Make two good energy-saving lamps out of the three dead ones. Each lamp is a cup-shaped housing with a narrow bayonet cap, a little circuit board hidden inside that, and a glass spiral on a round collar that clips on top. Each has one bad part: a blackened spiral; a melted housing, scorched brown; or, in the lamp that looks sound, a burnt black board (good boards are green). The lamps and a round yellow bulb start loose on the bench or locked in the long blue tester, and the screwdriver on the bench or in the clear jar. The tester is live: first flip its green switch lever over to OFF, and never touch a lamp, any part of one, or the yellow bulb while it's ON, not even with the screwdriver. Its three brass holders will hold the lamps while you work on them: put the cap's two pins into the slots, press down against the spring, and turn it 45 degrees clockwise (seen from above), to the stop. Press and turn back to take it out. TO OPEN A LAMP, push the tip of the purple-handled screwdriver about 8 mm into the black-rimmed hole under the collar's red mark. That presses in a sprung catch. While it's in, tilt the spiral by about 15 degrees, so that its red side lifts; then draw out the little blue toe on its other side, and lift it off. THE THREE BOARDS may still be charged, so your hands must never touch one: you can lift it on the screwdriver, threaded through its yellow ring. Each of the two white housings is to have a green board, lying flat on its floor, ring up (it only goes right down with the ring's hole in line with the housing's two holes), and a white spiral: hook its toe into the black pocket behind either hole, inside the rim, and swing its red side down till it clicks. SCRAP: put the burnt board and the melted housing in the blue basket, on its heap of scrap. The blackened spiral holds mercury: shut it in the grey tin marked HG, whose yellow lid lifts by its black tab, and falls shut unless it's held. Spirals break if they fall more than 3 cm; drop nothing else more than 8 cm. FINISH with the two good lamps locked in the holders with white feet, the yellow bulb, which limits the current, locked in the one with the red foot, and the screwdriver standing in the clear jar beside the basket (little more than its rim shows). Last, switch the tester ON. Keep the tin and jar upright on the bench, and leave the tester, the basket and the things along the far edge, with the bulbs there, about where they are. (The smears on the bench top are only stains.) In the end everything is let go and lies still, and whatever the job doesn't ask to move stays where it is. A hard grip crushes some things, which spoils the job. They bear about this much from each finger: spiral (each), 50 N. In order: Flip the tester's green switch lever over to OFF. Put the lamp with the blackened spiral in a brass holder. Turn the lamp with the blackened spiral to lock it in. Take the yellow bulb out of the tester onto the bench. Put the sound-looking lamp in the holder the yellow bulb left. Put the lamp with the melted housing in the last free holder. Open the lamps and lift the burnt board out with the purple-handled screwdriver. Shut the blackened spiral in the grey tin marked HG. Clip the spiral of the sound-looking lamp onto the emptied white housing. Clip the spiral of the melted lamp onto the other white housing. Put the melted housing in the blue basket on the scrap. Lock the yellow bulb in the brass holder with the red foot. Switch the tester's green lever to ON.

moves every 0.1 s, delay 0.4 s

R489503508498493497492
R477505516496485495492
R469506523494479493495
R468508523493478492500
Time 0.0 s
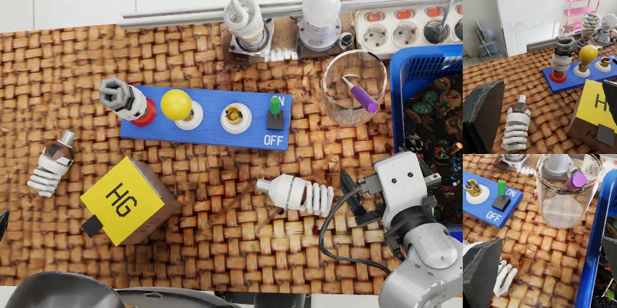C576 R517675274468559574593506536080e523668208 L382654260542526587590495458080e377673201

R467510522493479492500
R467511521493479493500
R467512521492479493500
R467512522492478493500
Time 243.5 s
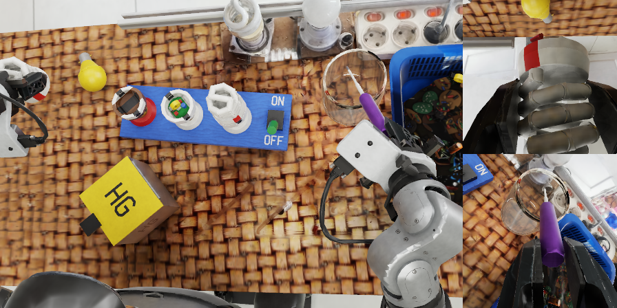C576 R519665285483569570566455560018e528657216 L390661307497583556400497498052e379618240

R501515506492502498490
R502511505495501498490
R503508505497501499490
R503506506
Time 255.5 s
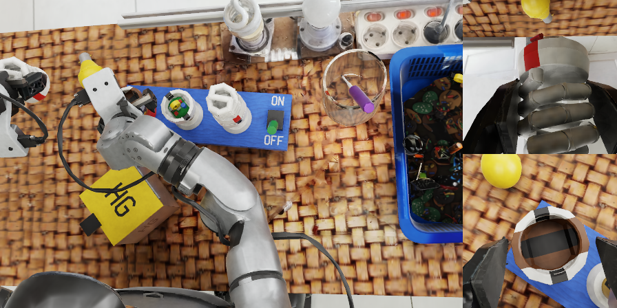C576 R418695304471578556590502544070e469658258 L390661307497583556400497498052e379618240

R502501502501500499489
R501501501501500499489
R501501501
R502501501
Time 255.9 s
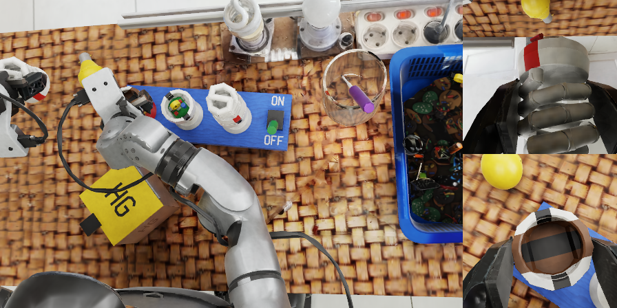C576 R417695305471577556590501544058e469658258 L390661307497583556400497498052e379618240

R503504501
R503508500499501498490
R504509500
R504508500499493499490
R502505499500484499490
R502505499500478499490
R502505498500476499490
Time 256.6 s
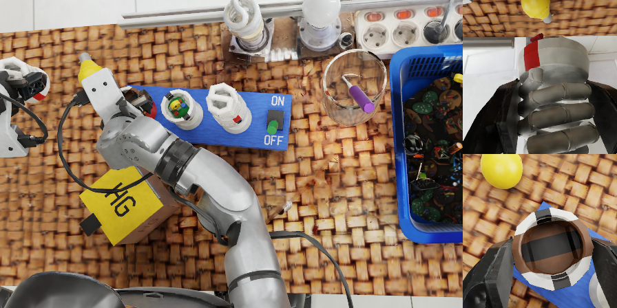C576 R417696305472578556590501544058e469657258 L390661307497583556400497498052e379618240

R502505498500476499490
R502506498500476498490
R502506499500477498490
R502505499499477499490
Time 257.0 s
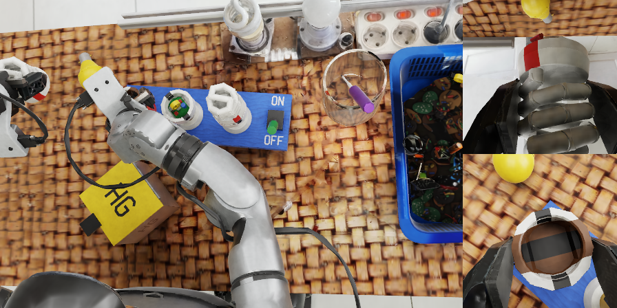C576 R417696305461577550580502560058e471655260 L390661307497583556400497498052e379618240

R502506499499477499490
R502505499500477499490
R502505499500477499490
R502505499500477499490
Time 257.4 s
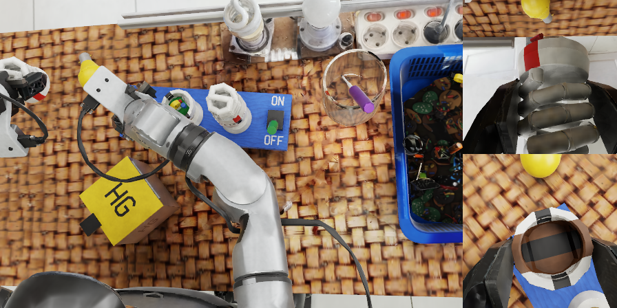C576 R416696304448577537560502580058e474651262 L390661307497583556400497498052e379618240

R504504502501485499490
R505504502501493499490
R502501501501499499490
R501497501
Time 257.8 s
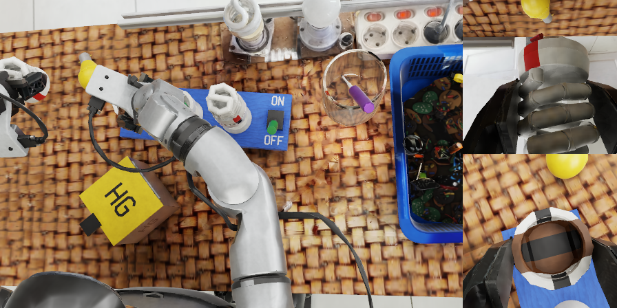C576 R416696304439577520535503594058e473648262 L390661307497583556400497498052e379618240

R501493502501503499490
R501492502501503500490
R502489502500503501490
R501489502500503501490
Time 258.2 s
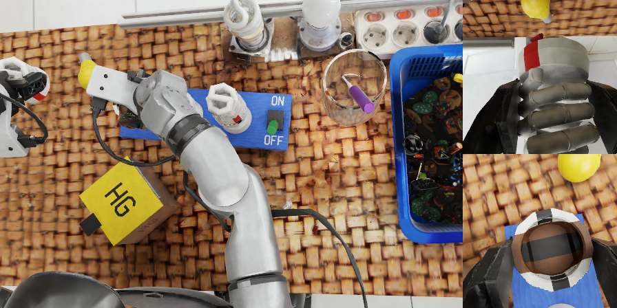C576 R416696304437577515526503597058e471647262 L390661307497583556400497498052e379618240

R501487503500503501490
R501485503500503500490
R501485503500503501490
R502485503500503501490
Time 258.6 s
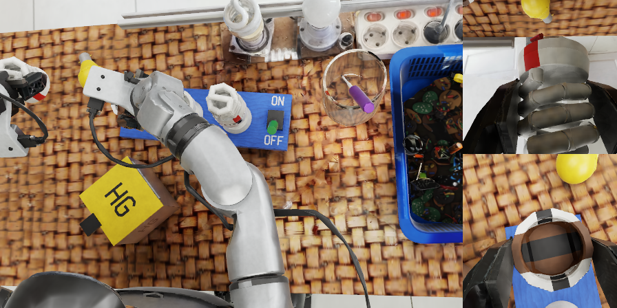C576 R416694304439577517528501596058e472646262 L390661307497583556400497498052e379618240

R502485503500503501490
R502489504500503500490
R502493504
R502496504
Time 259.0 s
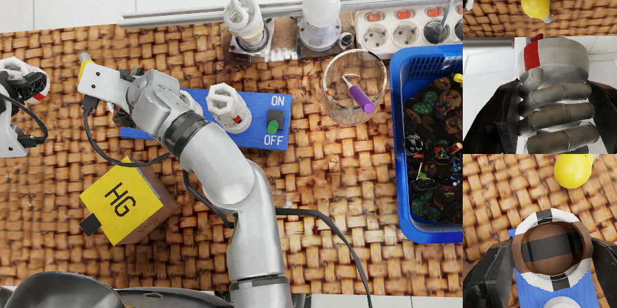C576 R416691304439577518529501596058e473644263 L390661307497583556400497498052e379618240

R502496504
R502496504
R501496503
R501497503
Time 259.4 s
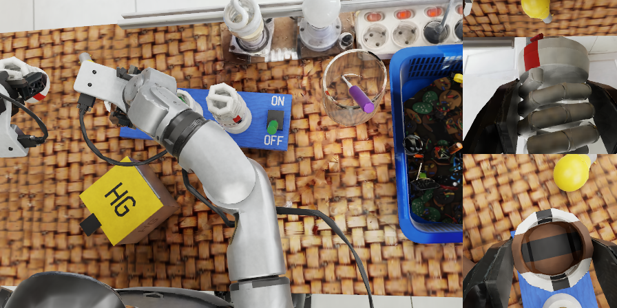C576 R416688304439577518530501595058e473643263 L390661307497583556400497498052e379618240

R502498503
R501499502
hold
hold
hold
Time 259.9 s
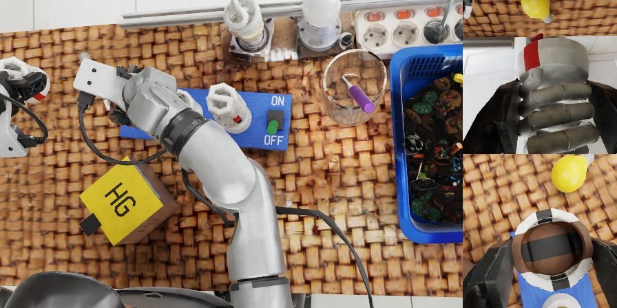C576 R416688304439577519531501595058e473642263 L390661307497583556400497498052e379618240

hold
R510480503500501502490
R519460507500502503490
R529449509499503505490
R531452507498503505490
R538457507498504505490
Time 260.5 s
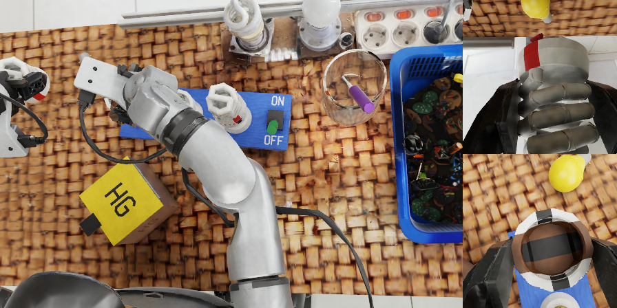C576 R417687305439577519532501595058e474641263 L390661307497583556400497498052e379618240

R543459507498505504490
R542470504498505503490
R538479501498505501490
R536486500498505500490
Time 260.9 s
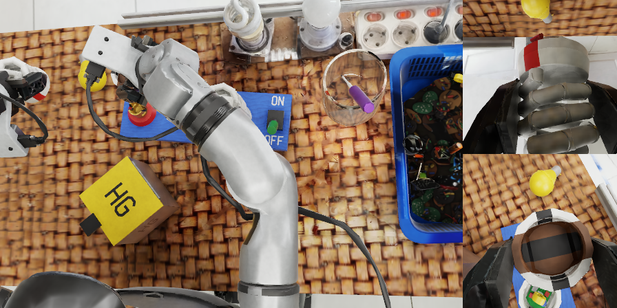C576 R428670310437574524538502593058e483634264 L390661307497583556400497498052e379618240

R523491499499503500490
R526497498499504499490
R531500497499505498490
R541501498498507498490
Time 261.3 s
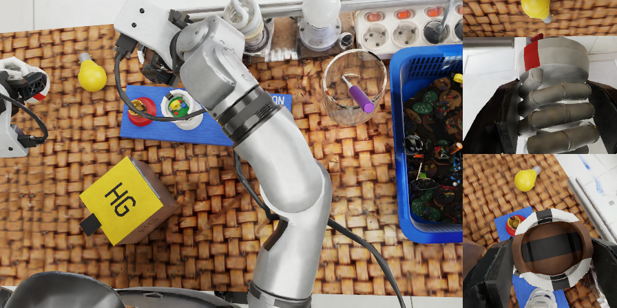C576 R443659313437572528544504589058e493628262 L390661307497583556400497498052e379618240

R528504498498505499490
R527505497497504498490
R532506497498505498490
R543505498498508497490
